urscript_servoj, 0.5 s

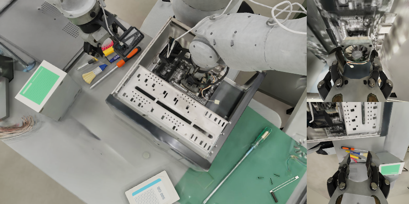R joints 19 -40 -17 -120 -2 -11 61, 339 -93 237, 6 34 -94, 99 -17 0, 50. L joints -25 -74 55 -124 9 9 -38, 223 131 85, 0 0 -100, -100 9 0, 77. Camera 539 153 862, -22 -13 -97, -50 86 0
servoj([0.3307, -0.6921, -0.3042, -2.0889, -0.0305, -0.1879, 1.0634]) # right
rq_move(150) # right
servoj([-0.4292, -1.2960, 0.9663, -2.1658, 0.1551, 0.1506, -0.6593]) # left
rq_move(92) # left

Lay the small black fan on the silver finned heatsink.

servoj([-0.3981, -1.2889, 0.9655, -2.1473, 0.1720, 0.1562, -0.6648]) # left
rq_move(178) # left
